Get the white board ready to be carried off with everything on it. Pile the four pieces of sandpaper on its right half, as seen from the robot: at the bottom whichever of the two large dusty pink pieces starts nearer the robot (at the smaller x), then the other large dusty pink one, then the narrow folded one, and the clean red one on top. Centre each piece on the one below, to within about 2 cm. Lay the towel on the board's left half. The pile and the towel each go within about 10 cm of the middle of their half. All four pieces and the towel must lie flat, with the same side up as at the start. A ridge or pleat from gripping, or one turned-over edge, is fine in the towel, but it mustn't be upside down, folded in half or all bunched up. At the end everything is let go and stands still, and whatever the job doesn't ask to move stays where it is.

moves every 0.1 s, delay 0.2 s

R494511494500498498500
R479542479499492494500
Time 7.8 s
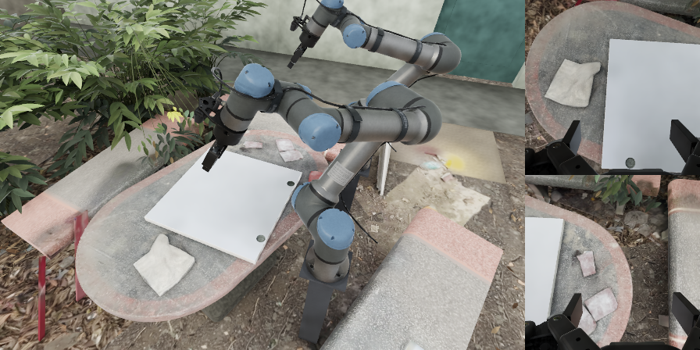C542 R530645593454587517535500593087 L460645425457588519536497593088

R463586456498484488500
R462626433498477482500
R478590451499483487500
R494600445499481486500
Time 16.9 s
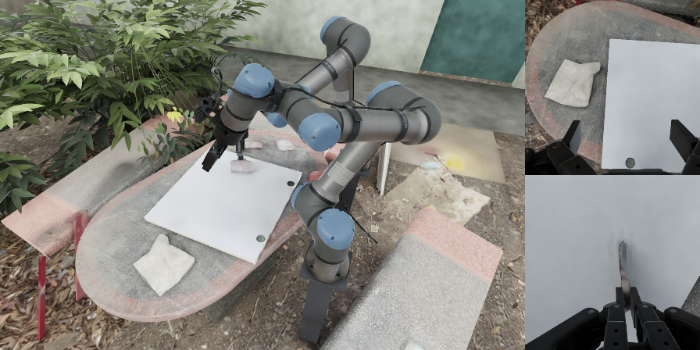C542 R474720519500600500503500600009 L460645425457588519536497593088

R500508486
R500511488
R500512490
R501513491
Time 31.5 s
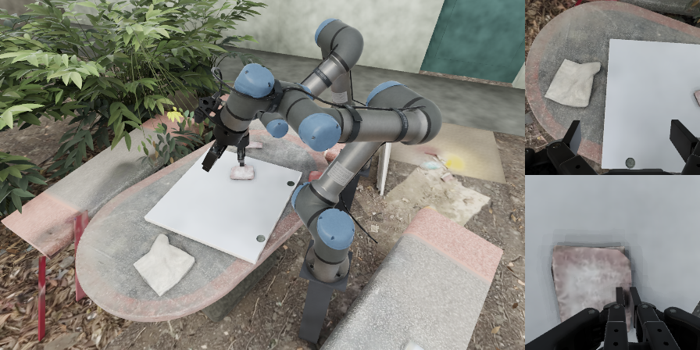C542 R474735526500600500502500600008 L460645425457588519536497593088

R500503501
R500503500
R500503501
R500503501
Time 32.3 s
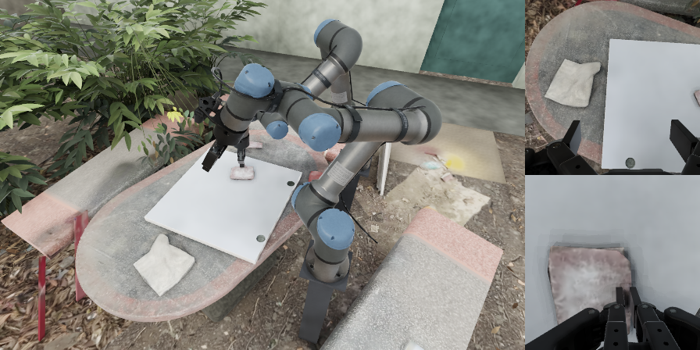C542 R474737526500600500502500600008 L460645425457588519536497593088

hold
R500498500500500499540
R500495500500500499540
R501482506500500500540
R503470512500500500540
R501474510500500501528
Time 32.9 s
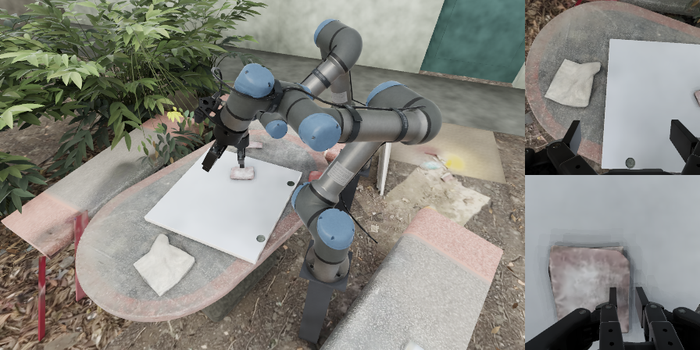C542 R475736527501600500502500600027 L460645425457588519536497593088

R500488504500500500514
hold
hold
hold
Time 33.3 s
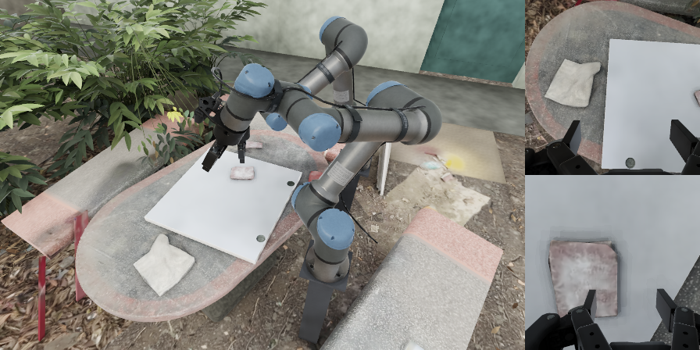C542 R475729530501600500502500600062 L460645425457588519536497593088

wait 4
R500505513
R504516547
R513530587
R524537610500499500500
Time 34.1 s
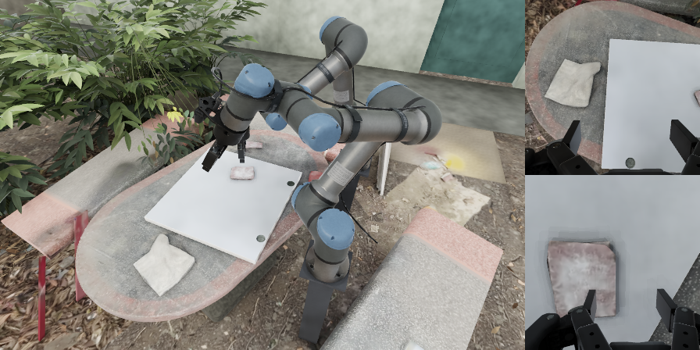C542 R475729532500600500502500600062 L460645425457588519536497593088

R531535603
R527525573
R515513534
R505504509
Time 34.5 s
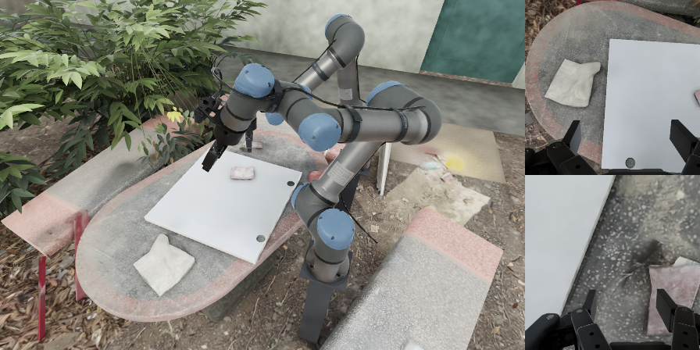C542 R484741568500600500501500600062 L460645425457588519536497593088

hold
hold
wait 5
R500503499500499500460
R500506498500499500460
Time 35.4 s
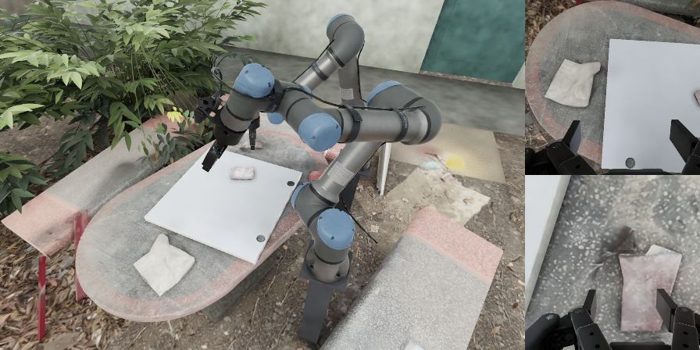C542 R486743573500600500501500600062 L460645425457588519536497593088

R500506498500499500460
R500504499500500500460
R500502499500500500473
R500502499500500500479
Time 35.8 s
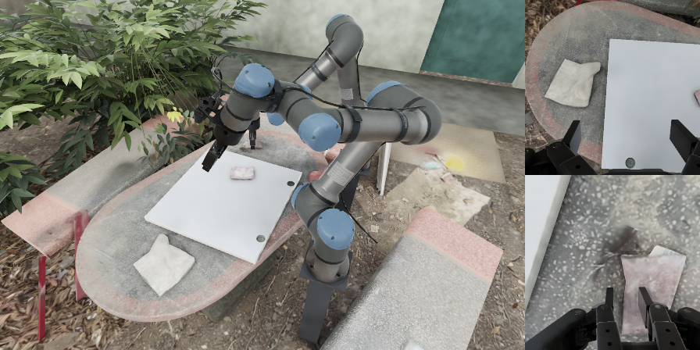C542 R486744572500600500500500600024 L460645425457588519536497593088

R501502500500500500489
R501500500500500500491
R501492501500500500491
R501483501500500500491
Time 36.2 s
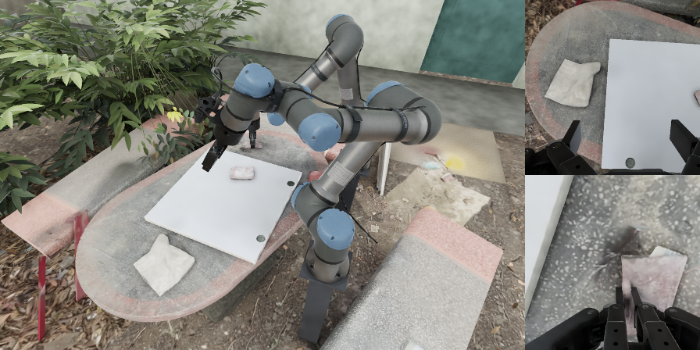C542 R486744572500600500500500600009 L460645425457588519536497593088

R499467503
R499458505
R498450504
R498450502
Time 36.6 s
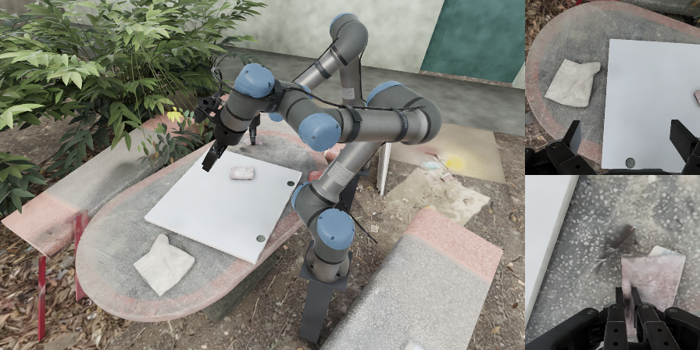C542 R487737572500600500500500600009 L460645425457588519536497593088

R495452490
R493455480
R494472482
R497488493
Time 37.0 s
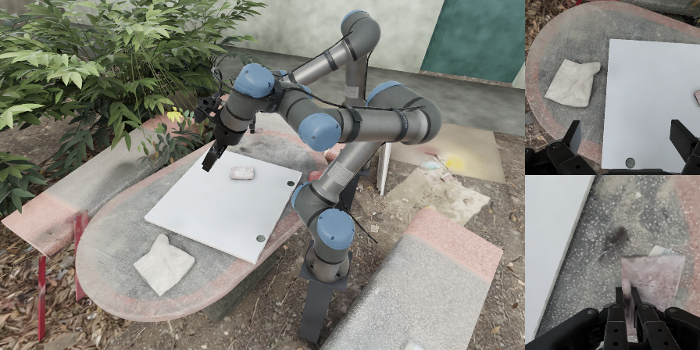C542 R486719571500600500500500600009 L460645425457588519536497593088

R500500500
hold
R490501475500499500491
R472505418500497500491
R463510364500495500491
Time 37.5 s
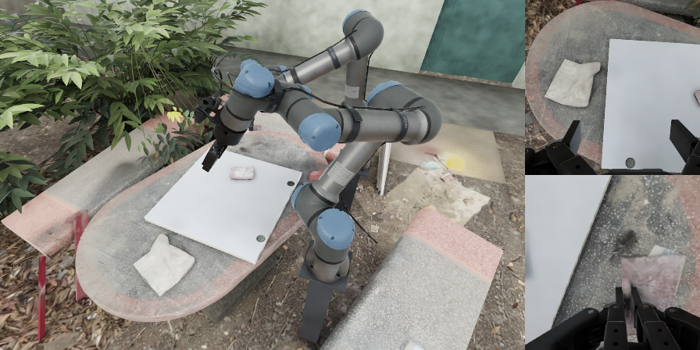C542 R484715568500600500500500600009 L460645425457588519536497593088

R476508398500496500491
R490506429
R497502473
R497502478
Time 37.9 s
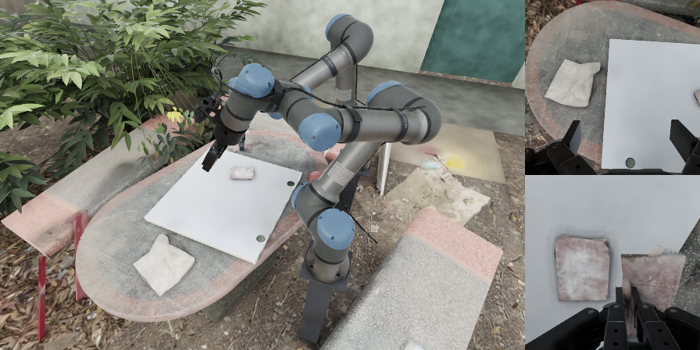C542 R475717532500600500495500600009 L460645425457588519536497593088

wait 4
R499502495500499500491
R500504489
R501506484
R501506484
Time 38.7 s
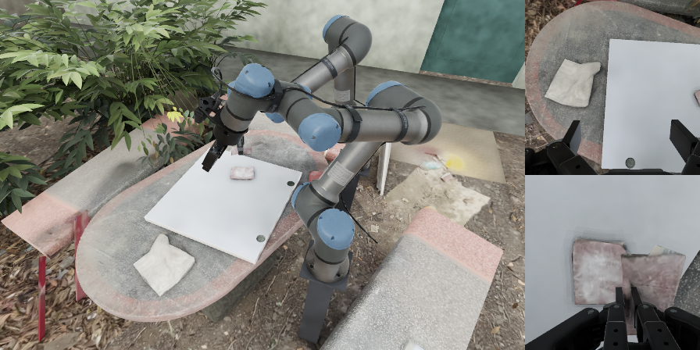C542 R474718525500600500495500600009 L460645425457588519536497593088

R501506487
R501507487
R502508487
R502509485
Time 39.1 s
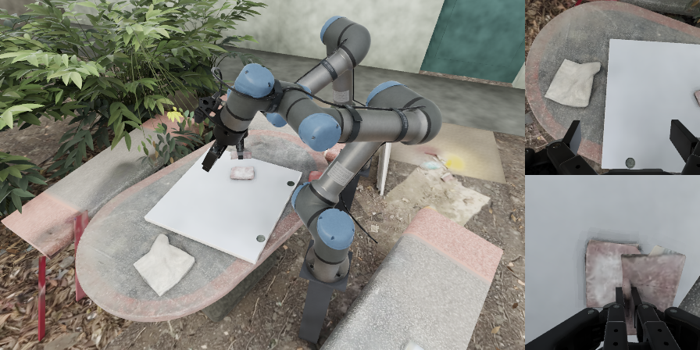C542 R474720520500600500494500600009 L460645425457588519536497593088

R502508486
R502506490
R502507493
R502509494
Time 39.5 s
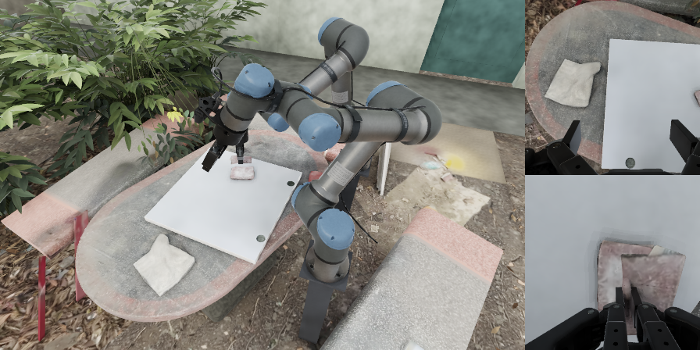C542 R474722515500600500494500600009 L460645425457588519536497593088

R501511492
R501510493
R501509493
R502508494
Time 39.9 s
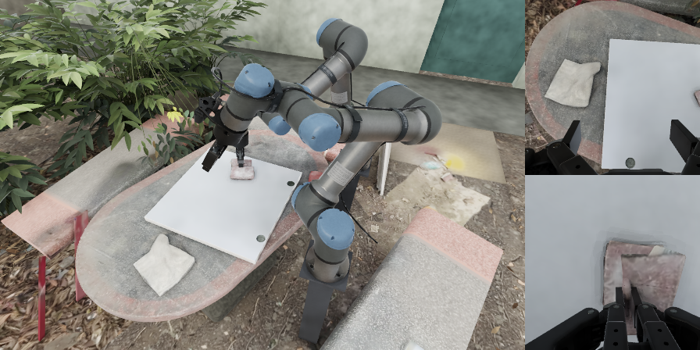C542 R474725513500600500494500600009 L460645425457588519536497593088

R502506496
R502506498
R501506499
R501507499
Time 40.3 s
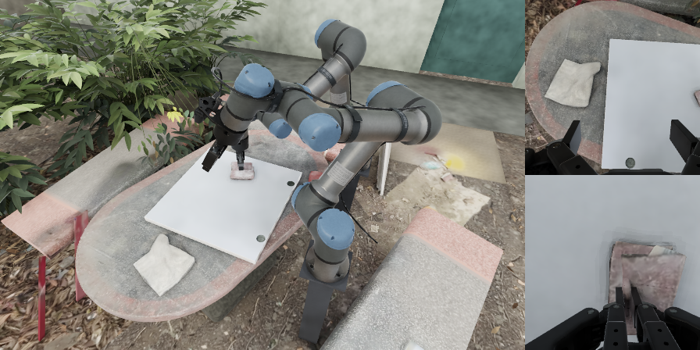C542 R474728511500600500494500600009 L460645425457588519536497593088

R501507499
R501507499
R501506499
R501505499
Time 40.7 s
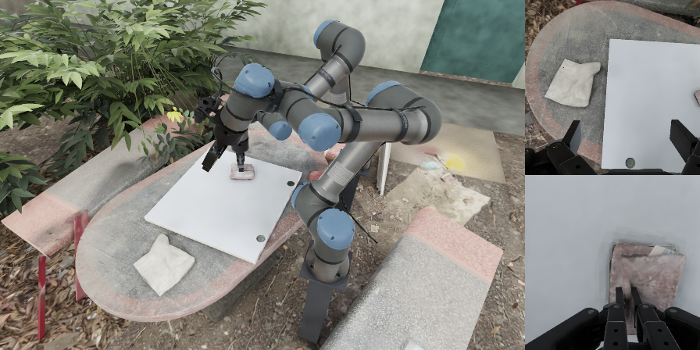C542 R474730511500600500494500600009 L460645425457588519536497593088

R501504499
R501504499
R501504499
R501504499
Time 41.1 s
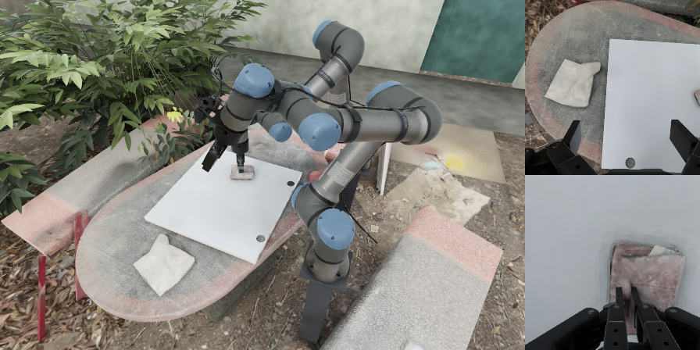C542 R474731511500600500494500600009 L460645425457588519536497593088

R501504499
R502504500
R502504500
R501504499
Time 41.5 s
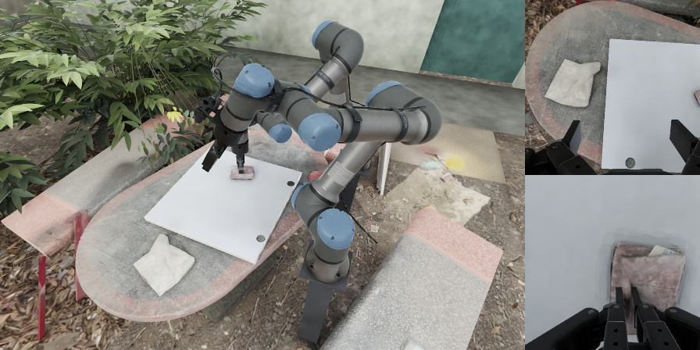C542 R474732510500600500494500600009 L460645425457588519536497593088

R501504499
R501504499
R501503499
R501503499
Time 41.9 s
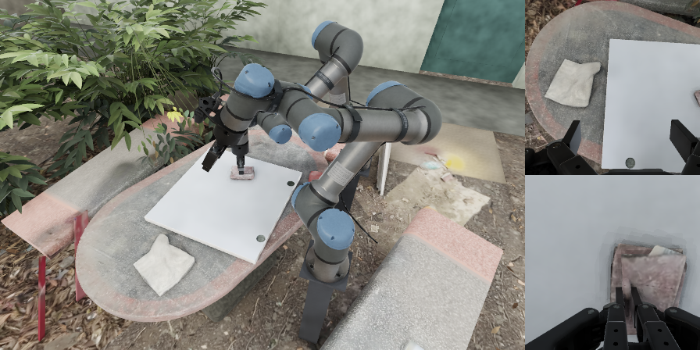C542 R474733510500600500494500600009 L460645425457588519536497593088

R501503499
R501502500
hold
hold
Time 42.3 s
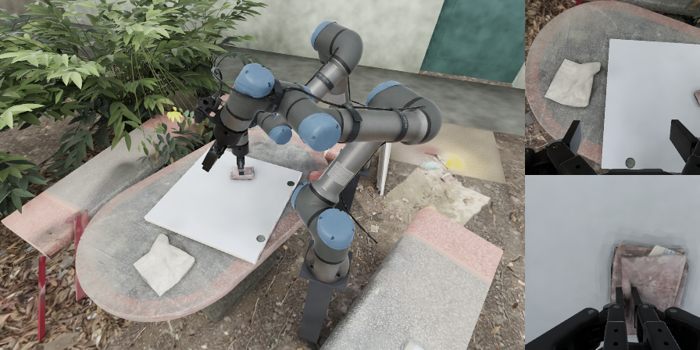C542 R474734510500600500494500600009 L460645425457588519536497593088

hold
R501498500500499500527
R501495500500499500527
R507482500500500500527
R512470500500500500515
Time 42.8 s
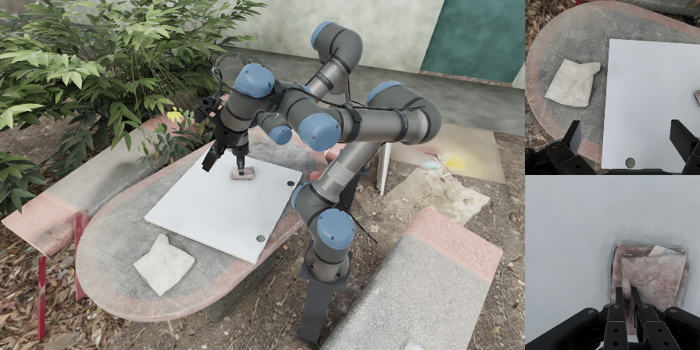C542 R474734510500600500494500600015 L460645425457588519536497593088

R510475500
R505489500
hold
hold
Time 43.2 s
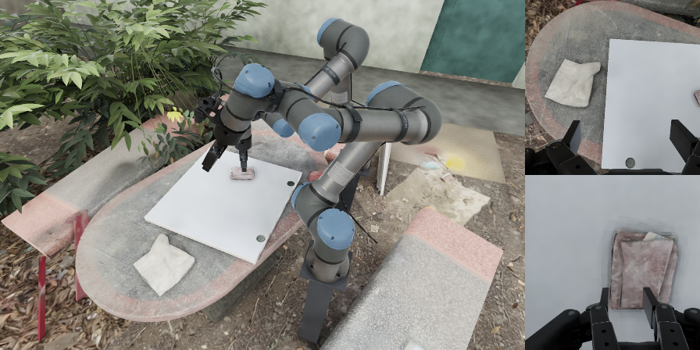C542 R478727511500600500494500600036 L460645425457588519536497593088

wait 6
R506499498500497500500
R525496492500490500500
R552493486500478500500
R576492484500468500500
R593496488500460500500
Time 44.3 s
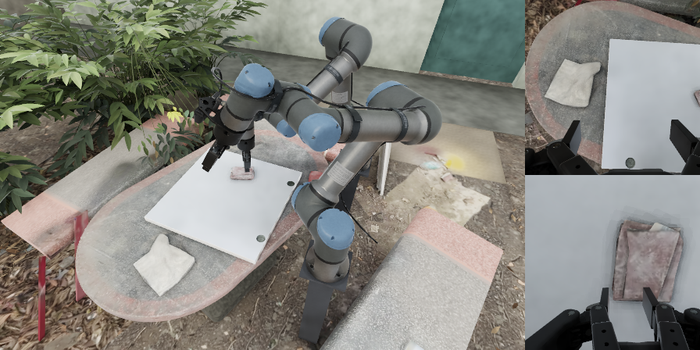C542 R483726509500600500486500599036 L460645425457588519536497593088

R602503496500455500500
R604511506500452500500
R597519515500452500500
R584526522499456500500
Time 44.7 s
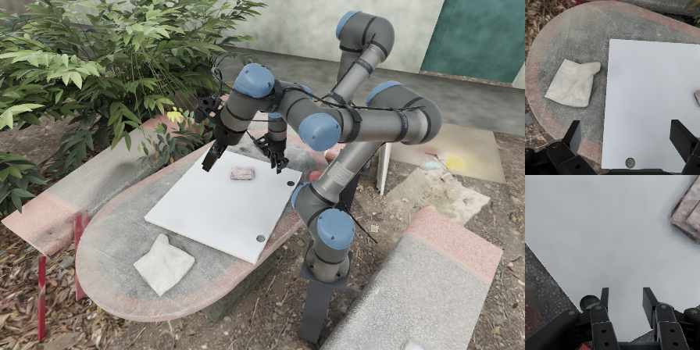C542 R517725505501600500439500579036 L460645425457588519536497593088

R568529524499461500500
R550526522499470500500
R530518514500481501500
R512508507500492501500
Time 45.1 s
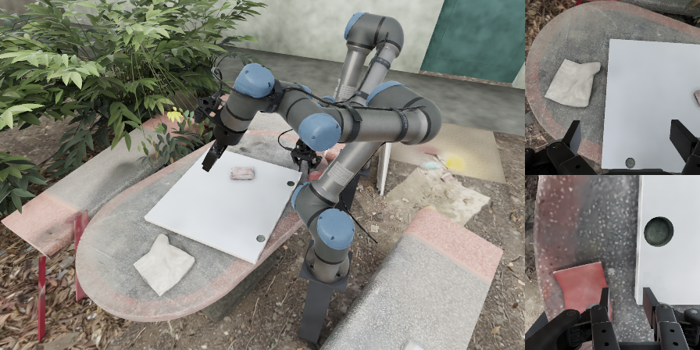C542 R547734513501600500407501536036 L460645425457588519536497593088

R502502501
hold
hold
hold
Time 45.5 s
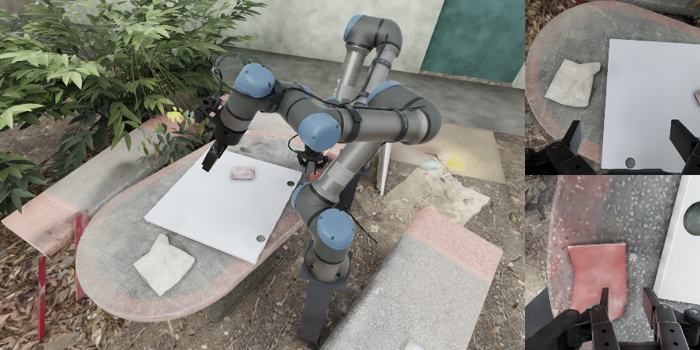C542 R553738515500600500403500525036 L460645425457588519536497593088

hold
R500502500500499500494
R500505499500499499494
R500507499500499499494
R500507499
R500505500500499500500
R501505500
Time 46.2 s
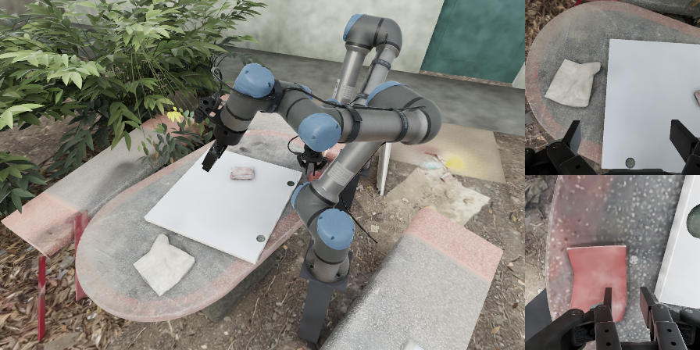C542 R552739515500600500403500524030 L460645425457588519536497593088

R501504500
R501504500500499500500
R500504500
R500504500
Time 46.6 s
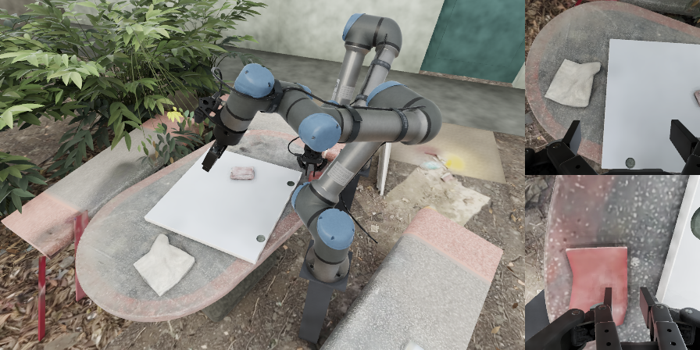C542 R552741514500600500403500523030 L460645425457588519536497593088

R500504500
R501503500500499500500
R501503500
R501503500
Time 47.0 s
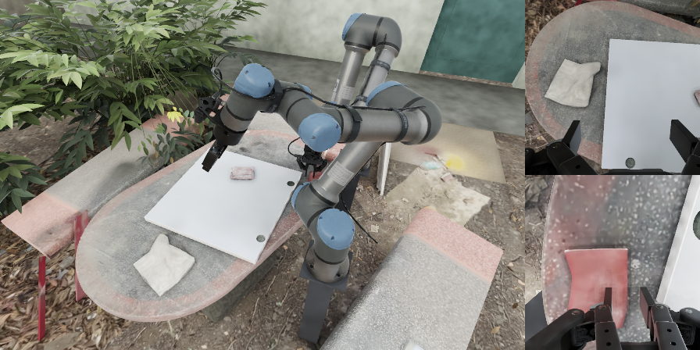C542 R552742514500600500403500522030 L460645425457588519536497593088

R500504500
R500504500501499500500
R500503500
R501503500
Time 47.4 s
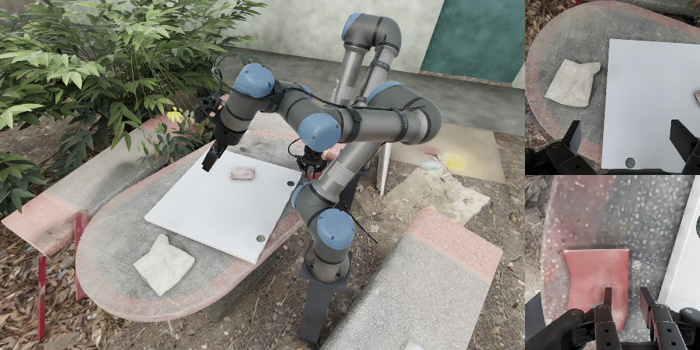C542 R552743514500600500402500521030 L460645425457588519536497593088

R501503499500499500500
R501503500
hold
hold
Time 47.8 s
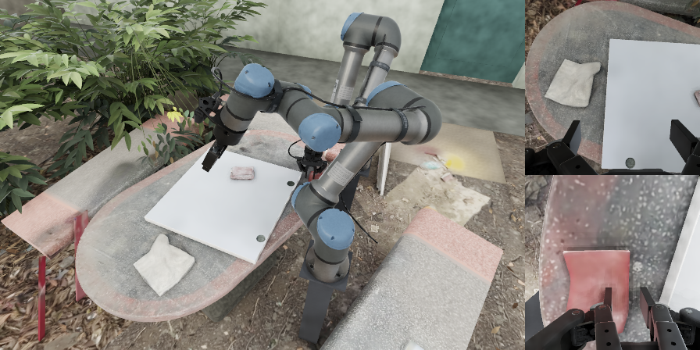C542 R552744514500600500402500520030 L460645425457588519536497593088

hold
hold
R500500500500500500470
R500500500500500500470
R500500500500500500471
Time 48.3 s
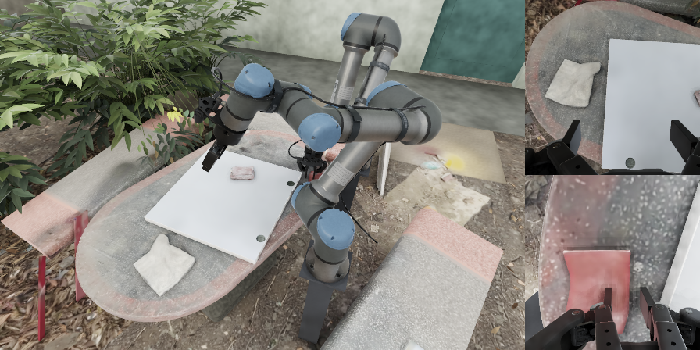C542 R553744514500600500402500520029 L460645425457588519536497593088

R500500500500500500488
R500500500500500500491
R500500500500500500491
R501491500500500500491
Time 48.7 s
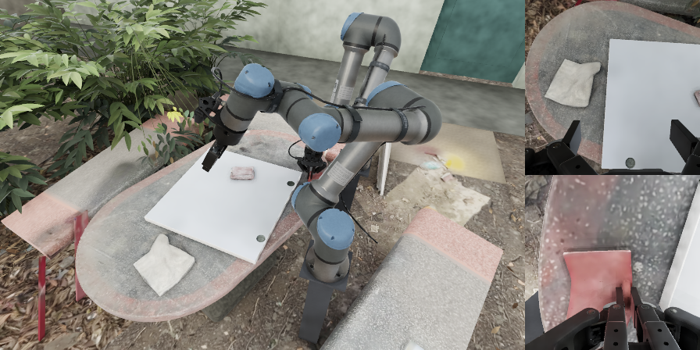C542 R552744514500600500402500520009 L460645425457588519536497593088

R501481500
R502463498
R504453498
R504444497
R502443497
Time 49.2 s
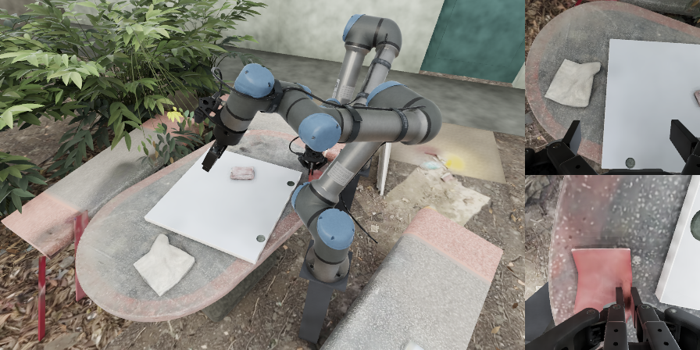C542 R553738514500600501402500520009 L460645425457588519536497593088

R490446496
R479449496
R482470497
R492487499
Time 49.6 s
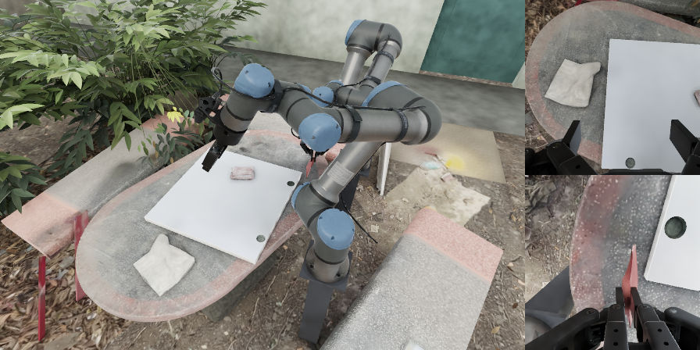C542 R552716513500600500402500520009 L460645425457588519536497593088

hold
hold
hold
R496498498499502500491
